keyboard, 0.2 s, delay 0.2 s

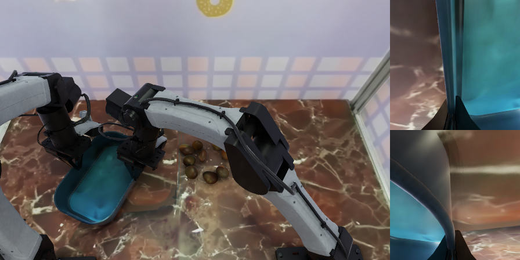R -145 658 293, -27 90 -33, 91 13 -39, 3. L -305 661 323, 4 96 -27, 90 -14 -40, 3. Camera 709, 1 83 55, 100 -1 0

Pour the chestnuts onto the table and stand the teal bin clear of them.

R> a1 r7 w1 z39 L> d1 r7 i1 l1 z40
